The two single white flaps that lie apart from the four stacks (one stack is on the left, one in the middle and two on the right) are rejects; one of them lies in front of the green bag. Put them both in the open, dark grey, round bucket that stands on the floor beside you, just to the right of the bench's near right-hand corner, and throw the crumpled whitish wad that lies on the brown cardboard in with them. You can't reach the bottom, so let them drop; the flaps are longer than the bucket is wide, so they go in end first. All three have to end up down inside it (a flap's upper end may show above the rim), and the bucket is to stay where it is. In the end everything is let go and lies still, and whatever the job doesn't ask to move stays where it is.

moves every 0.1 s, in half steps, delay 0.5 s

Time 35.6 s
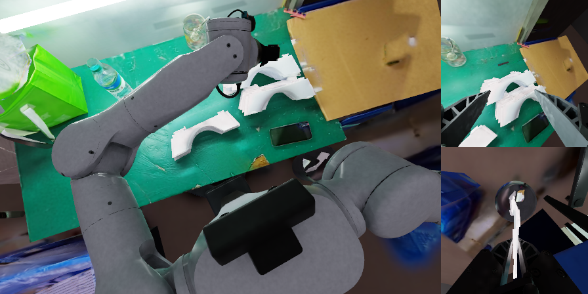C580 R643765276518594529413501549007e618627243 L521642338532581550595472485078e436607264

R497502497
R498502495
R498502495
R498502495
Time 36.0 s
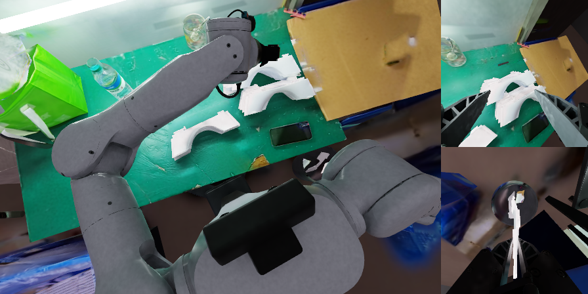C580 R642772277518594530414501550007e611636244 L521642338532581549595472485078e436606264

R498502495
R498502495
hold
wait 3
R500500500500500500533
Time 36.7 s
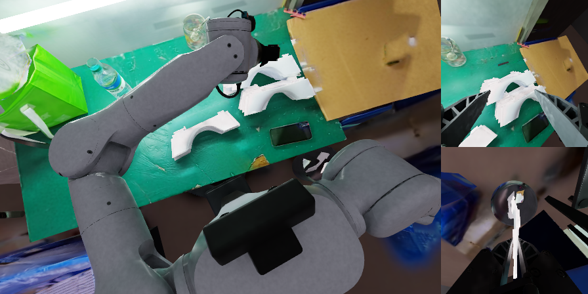C580 R642772277518594530414500550007e611637244 L521642338532581550595472485078e436605264

R500498500500500500533
R500498500500500500525
R502498501500500500506
R502480501500500500517
R503460499500500500517
R508428497500500500526
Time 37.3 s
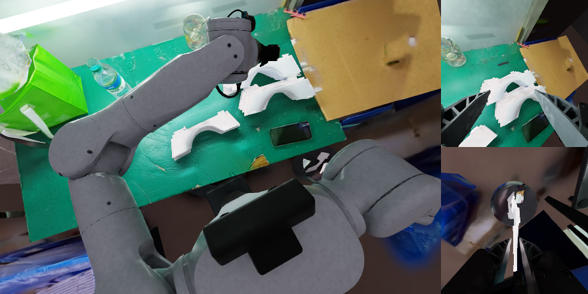C580 R642772277518594530414500550033e611636244 L521642338532581550595472485078e436605264

R509404493500498500518
R510400491499496497516
R509406488499498497508
R505430491
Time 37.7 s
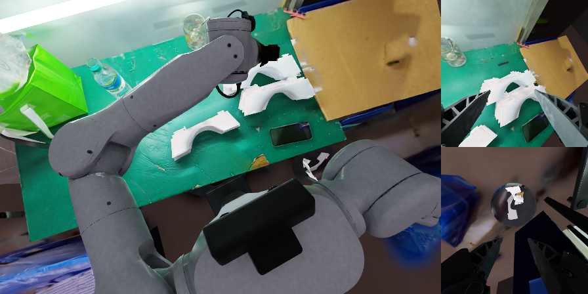C580 R641769276517594529414500551054e615631243 L521642338532581550595472485078e436605264

R505450493
R503474497
R502490501
hold
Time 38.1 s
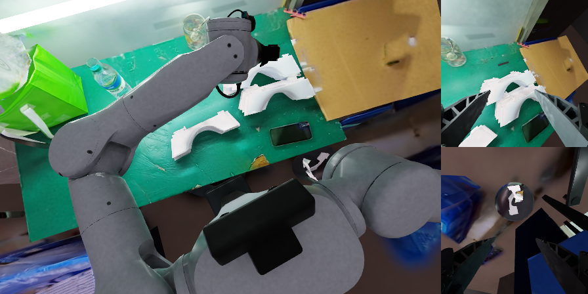C580 R642751275518594530414500552077e624615244 L521642338532581550595472485078e436605264

R500498504
R500498504
hold
hold
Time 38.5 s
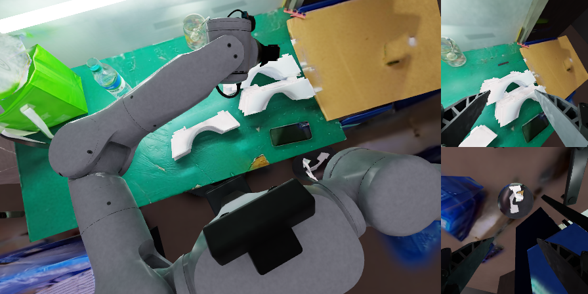C580 R642745273518594529414500551078e627607245 L521642338532581550595472485078e436605264

hold
hold
hold
hold
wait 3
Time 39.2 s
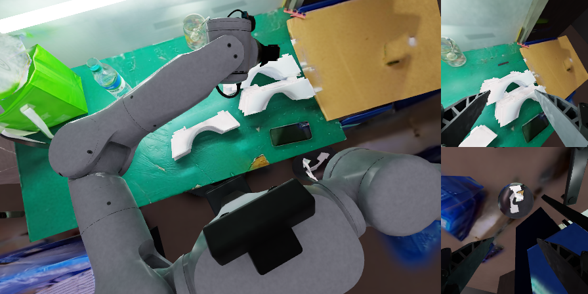C580 R642744274518594530414500551078e627606246 L521642338532581550595472485078e436605264

hold
hold
hold
hold
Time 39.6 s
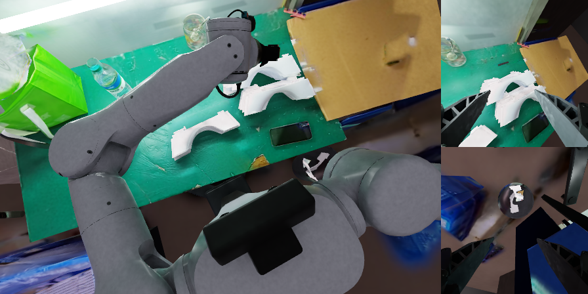C580 R642744274518594530414500551078e627606246 L521642338532581550595472485078e436605264

hold
hold
hold
hold
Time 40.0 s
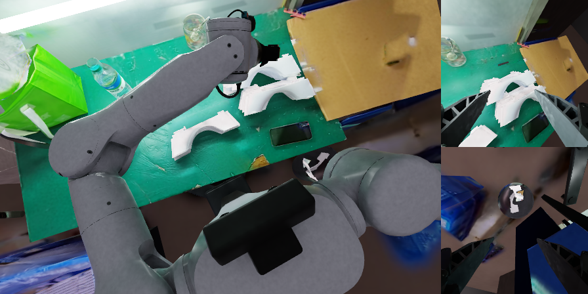C580 R642744274518594530414500551078e627606246 L521642338532581550595472485078e436605264

done
